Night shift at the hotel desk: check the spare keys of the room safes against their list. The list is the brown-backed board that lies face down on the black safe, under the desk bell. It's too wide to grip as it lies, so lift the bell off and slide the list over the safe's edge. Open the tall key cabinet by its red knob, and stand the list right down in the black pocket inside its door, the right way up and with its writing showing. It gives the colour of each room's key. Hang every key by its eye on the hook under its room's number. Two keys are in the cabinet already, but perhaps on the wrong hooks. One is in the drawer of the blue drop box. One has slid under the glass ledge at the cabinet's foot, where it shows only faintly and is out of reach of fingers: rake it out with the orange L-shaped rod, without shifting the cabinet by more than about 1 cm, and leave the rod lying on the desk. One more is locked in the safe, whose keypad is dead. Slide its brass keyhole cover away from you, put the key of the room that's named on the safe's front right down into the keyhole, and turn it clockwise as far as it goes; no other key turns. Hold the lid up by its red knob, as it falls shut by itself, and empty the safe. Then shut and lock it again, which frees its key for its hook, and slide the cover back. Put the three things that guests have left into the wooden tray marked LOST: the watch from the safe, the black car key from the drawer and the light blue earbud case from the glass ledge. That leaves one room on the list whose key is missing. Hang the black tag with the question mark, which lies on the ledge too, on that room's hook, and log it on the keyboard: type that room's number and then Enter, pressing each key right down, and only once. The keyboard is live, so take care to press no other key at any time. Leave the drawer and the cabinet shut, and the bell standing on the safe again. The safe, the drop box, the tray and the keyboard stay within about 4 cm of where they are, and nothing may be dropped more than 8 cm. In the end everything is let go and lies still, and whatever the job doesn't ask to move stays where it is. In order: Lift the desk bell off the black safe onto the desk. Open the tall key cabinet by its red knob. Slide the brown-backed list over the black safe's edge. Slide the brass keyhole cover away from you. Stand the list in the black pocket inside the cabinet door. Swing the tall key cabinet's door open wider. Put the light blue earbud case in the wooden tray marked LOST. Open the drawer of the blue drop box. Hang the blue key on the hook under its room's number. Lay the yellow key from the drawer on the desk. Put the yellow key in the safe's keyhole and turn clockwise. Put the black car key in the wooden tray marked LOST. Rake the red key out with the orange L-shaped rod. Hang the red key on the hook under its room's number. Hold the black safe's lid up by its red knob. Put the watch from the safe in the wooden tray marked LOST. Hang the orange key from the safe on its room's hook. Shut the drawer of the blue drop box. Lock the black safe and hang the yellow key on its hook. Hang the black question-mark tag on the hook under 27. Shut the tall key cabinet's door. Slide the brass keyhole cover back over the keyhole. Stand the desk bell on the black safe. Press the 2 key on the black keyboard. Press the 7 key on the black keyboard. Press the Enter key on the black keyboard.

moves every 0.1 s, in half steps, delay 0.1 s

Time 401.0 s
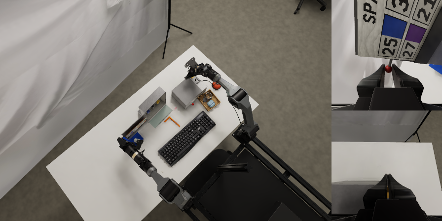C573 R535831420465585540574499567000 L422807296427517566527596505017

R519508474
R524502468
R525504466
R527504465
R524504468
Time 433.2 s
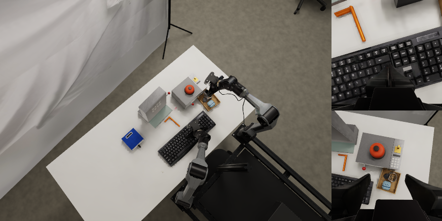C573 R563807379467591526560499580082 L540853316483593533590500544000

L498466496
L498452496
L497428492499498499508
L497412489500498497508
L487394467501498499535
L480384444501500499532
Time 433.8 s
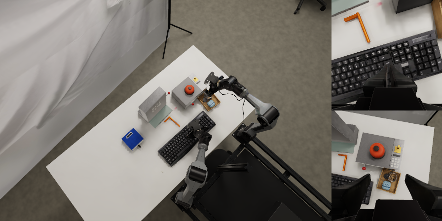C573 R563807379467591526560499580082 L540844314484593532590501544012

L477384430500500500531
L475392423497500500515
L480416436497498500506
L486436447
L493462466
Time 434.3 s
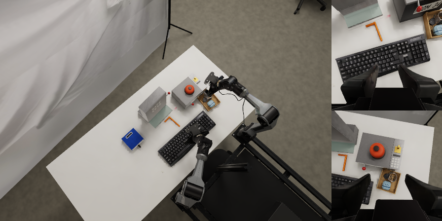C573 R563807379467591526560499580082 L536823303483593533589500545048

L499478480
L502488489
L504490490
L504490490
L504490490
L503492494
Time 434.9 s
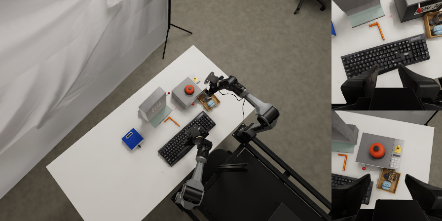C573 R563807379467591526560499580082 L535820301483593533589500545048

L501494496
L501496499
L501496501
hold
hold
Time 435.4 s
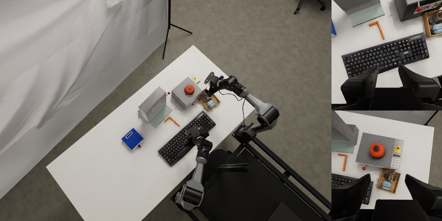C573 R563807379467591526560499580082 L535820300484593532589500545048

hold
hold
hold
hold
hold
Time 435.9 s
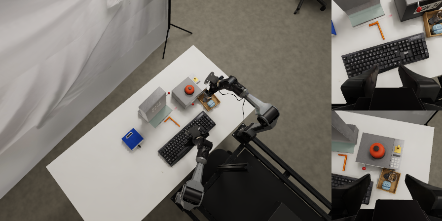C573 R563807379467591526560499580082 L535820300484593532589500545048

hold
hold
hold
hold
hold
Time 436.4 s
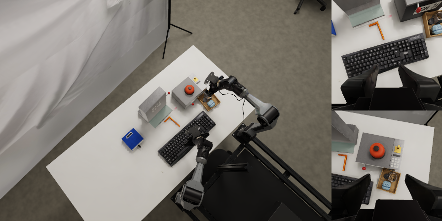C573 R563807379467591526560499580082 L535820300484593532589500545048

done
